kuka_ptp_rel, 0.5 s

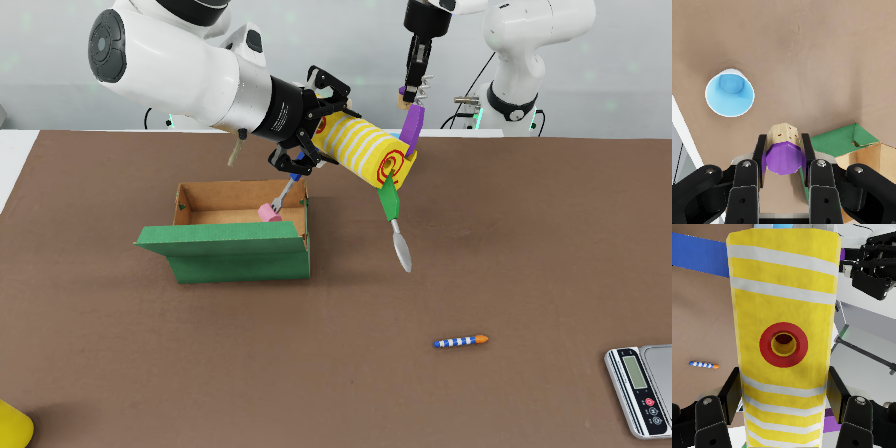R joints 7 14 11 -82 46 90 153, 519 -27 364, -32 67 -66, -55 43 71, 68. L joints 12 -56 -46 -136 -40 105 -95, 302 93 270, 22 -13 -97, 96 -15 23, 30. Camera 1064 -33 896, -59 -1 -81, -1 100 0

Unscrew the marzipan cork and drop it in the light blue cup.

R: PTP_REL {A1 -0.07, A2 0.00, A3 0.09, A4 0.00, A5 0.00, A6 0.00, A7 0.00}
R: GRIP(28.0)
L: PTP_REL {A1 -1.39, A2 3.65, A3 -4.35, A4 -1.96, A5 1.01, A6 -0.56, A7 4.19}
L: GRIP(0.4)
